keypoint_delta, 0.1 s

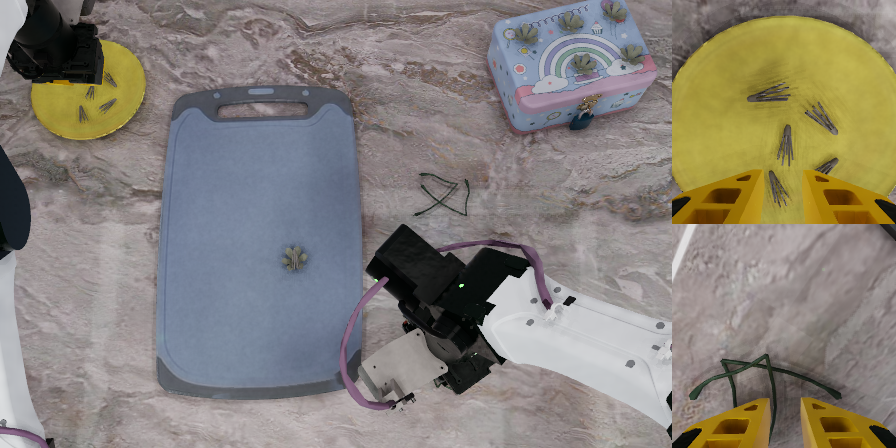R 99 849 177, -4 100 3, -56 -5 83, 16. L -341 823 520, 0 99 13, 100 0 -2, 19. Camera 871, -2 93 36, 100 2 0

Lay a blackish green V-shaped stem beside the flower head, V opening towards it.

R500515501510500488505502496 L500500500495500500504500500
